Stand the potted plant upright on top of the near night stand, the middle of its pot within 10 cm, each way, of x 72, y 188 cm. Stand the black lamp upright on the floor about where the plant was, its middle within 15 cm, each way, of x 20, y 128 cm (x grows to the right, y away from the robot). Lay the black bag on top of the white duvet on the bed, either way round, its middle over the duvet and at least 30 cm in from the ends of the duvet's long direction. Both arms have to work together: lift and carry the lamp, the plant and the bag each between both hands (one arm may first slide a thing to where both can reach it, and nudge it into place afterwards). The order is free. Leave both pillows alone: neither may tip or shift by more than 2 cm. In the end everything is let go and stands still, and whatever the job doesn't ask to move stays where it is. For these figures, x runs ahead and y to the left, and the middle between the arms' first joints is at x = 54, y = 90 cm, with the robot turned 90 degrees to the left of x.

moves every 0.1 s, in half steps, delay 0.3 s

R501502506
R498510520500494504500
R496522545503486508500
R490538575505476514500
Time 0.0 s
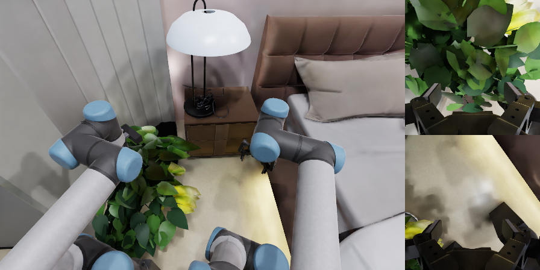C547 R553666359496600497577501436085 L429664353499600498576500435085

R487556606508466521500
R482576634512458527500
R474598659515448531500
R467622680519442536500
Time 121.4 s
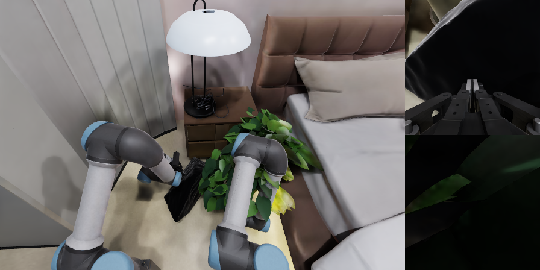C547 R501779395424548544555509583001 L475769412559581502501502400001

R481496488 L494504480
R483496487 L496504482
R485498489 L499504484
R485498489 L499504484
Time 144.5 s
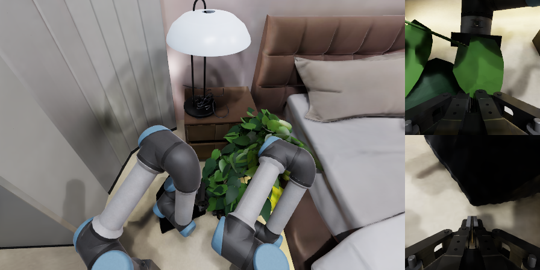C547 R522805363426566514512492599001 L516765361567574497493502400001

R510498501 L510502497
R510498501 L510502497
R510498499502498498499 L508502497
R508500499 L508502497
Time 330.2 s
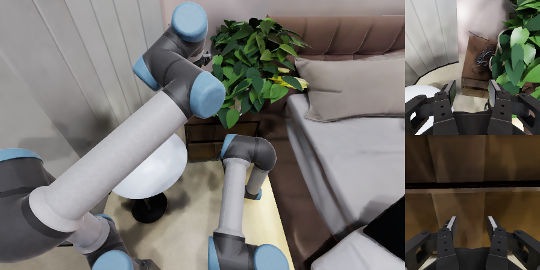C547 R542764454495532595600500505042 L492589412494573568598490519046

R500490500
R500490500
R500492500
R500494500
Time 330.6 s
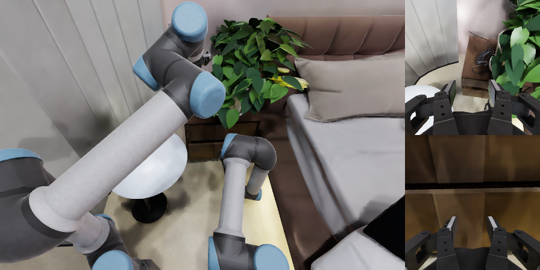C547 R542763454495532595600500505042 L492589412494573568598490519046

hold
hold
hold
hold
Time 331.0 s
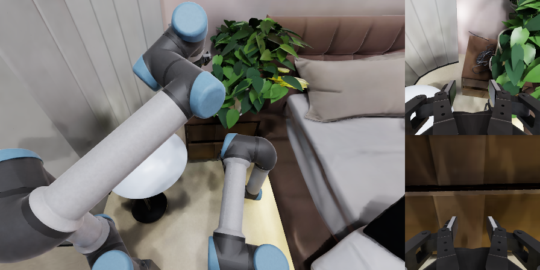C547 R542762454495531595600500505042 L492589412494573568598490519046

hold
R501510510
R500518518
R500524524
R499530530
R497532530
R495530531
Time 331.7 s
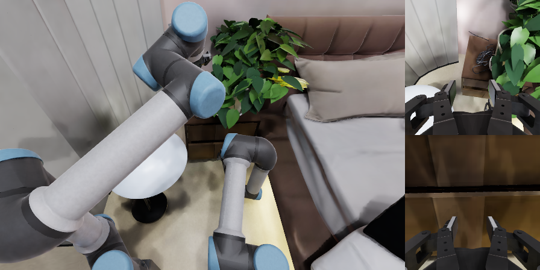C547 R542762455495531595600500505042 L492589412494573568598490519046

R494528529
R494524523
R494520521
R494516521
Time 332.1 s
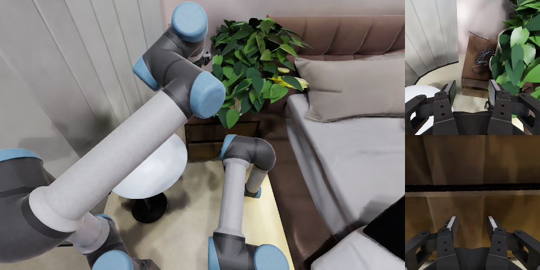C547 R542765459495531595600500505042 L492589412494573568598490519046

R494514521
R494514521
R496514518
R495514516
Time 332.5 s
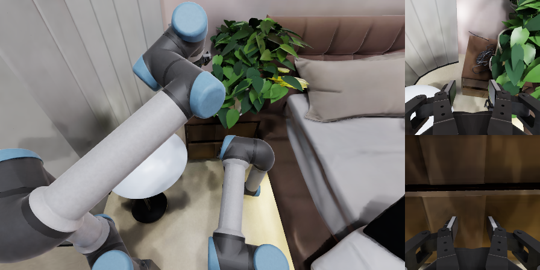C547 R542766462495530595600500505042 L492589412494573568598490519046

R495514514
R495514512
R495514510
R495512510
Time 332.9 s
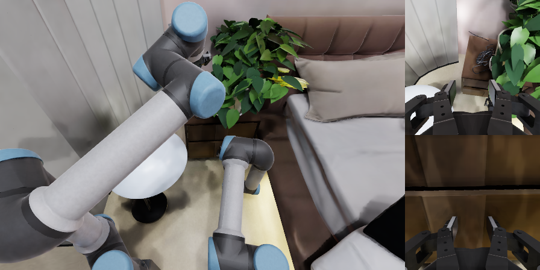C547 R542766464495530595600500505042 L492589412494573568598490519046

R495512508
R495512508
R495512508
R495512506
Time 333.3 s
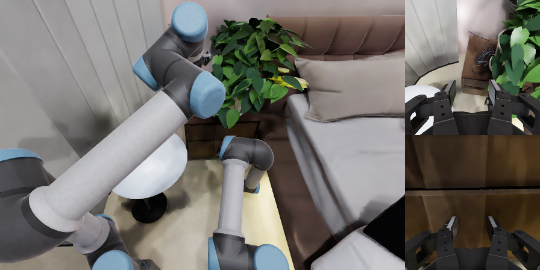C547 R542766466495530595600500505042 L492589412494573568598490519046

R495512506
R495512506
R495512506
R495512506
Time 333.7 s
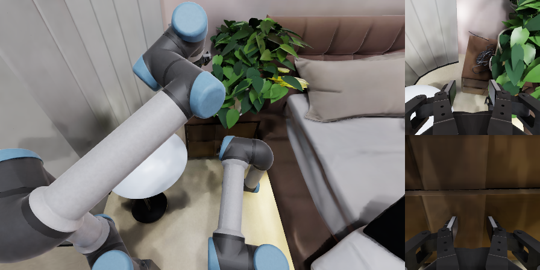C547 R542766467495530595600500505042 L492589412494573568598490519046

R495512506
R495512506
R495512506
R495512506
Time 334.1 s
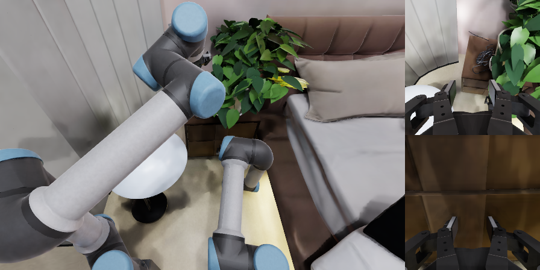C547 R542766468495530595600500505042 L492589412494573568598490519046

R496512504
R496512502
R496512500
R496512500
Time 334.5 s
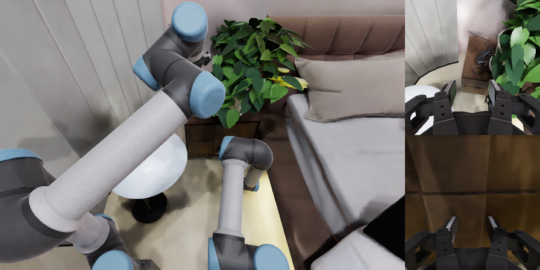C547 R542766469495530595600500505042 L492589412494573568598490519046

R496512500
R496512498
R498512498
R498512498
R498512498
R498512500
R498512502
R496512504
R497512506
R497512506
R497512506
R499512506
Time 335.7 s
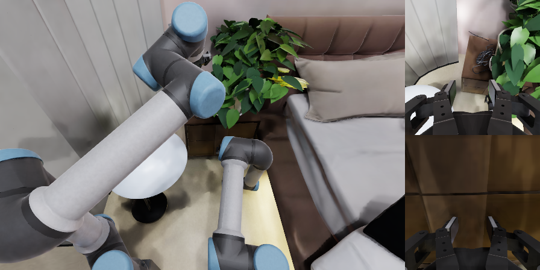C547 R542766470495530595600500505042 L492589412494573568598490519046

R499510506
R499510506
R499510506
R497510508
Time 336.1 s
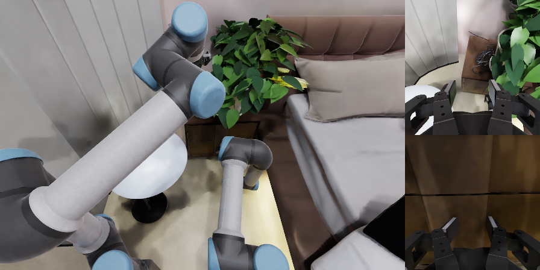C547 R541766471495531595600500505042 L492589412494573568598490519046

R497510508
R497510508
R497510508
R497510508
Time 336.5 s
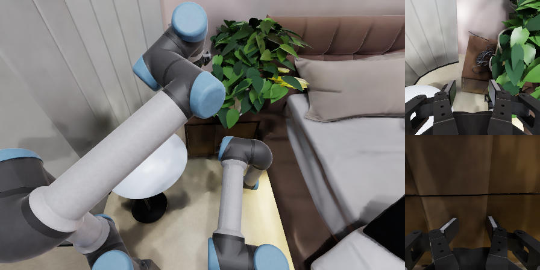C547 R542766472495531595600500505042 L492589412494573568598490519046

R500500500
R500500500
hold
hold
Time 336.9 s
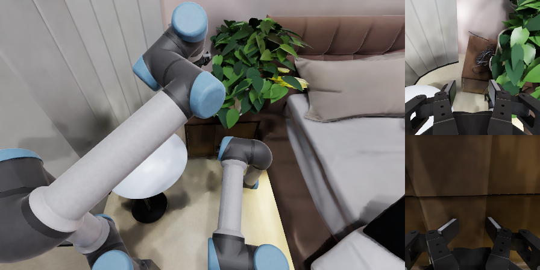C547 R542767473495531595600500505042 L492589412494573568598490519046

R501500488
R500500476
R501500466
R502500458
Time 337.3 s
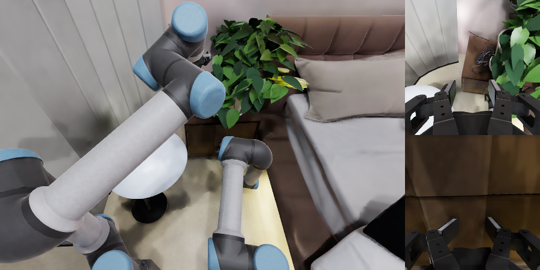C547 R542767473495531595600500505042 L492589412494573568598490519046

R501500464
R502470434
R504440405
R505442415
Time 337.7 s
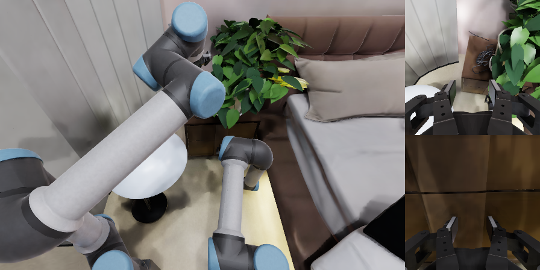C547 R542767469495531595600500505042 L492589412494573568598490519046

R502452434
R503470460
R500484480
R501492490
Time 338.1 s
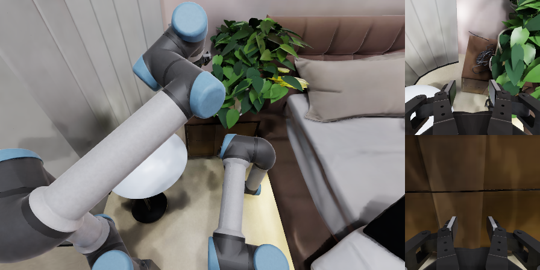C547 R542762460495531595600500505042 L492589412494573568598490519046

R500496496
hold
hold
hold
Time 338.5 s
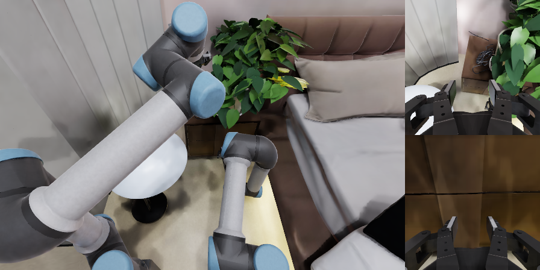C547 R543759457495531595600500505042 L492589412494573568598490519046

hold
hold
hold
hold
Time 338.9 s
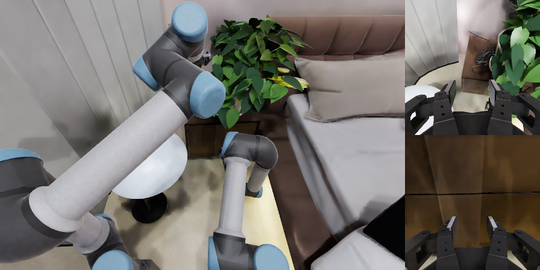C547 R543759456495531595600500505042 L492589412494573568598490519046

hold
hold
hold
hold
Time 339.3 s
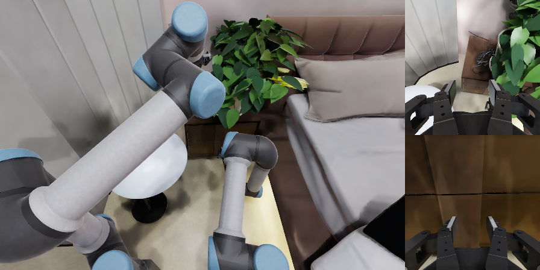C547 R543759456495531595600500505042 L492589412494573568598490519046

hold
hold
hold
hold
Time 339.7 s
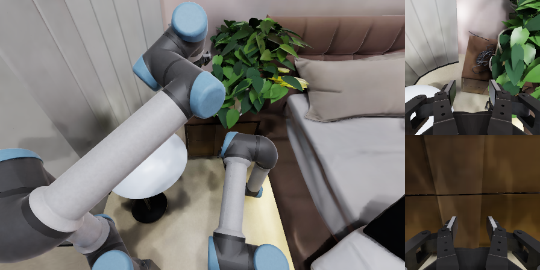C547 R543759457495531595600500505042 L492589412494573568598490519046

done
